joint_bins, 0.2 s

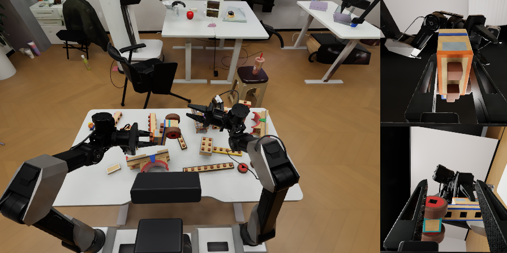R joints 16 108 -61 -60 58 96, 376 -78 324, 29 95 14, 13 11 -99, 51. L joints -20 97 -56 -21 -64 -157, 284 58 269, 6 -98 -20, 100 5 8, 31. Camera -86 -54 804, 62 -4 -78, -4 -100 1

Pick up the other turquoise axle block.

123 130 123 146 119 112 138 128 128 128 128 128 128 0
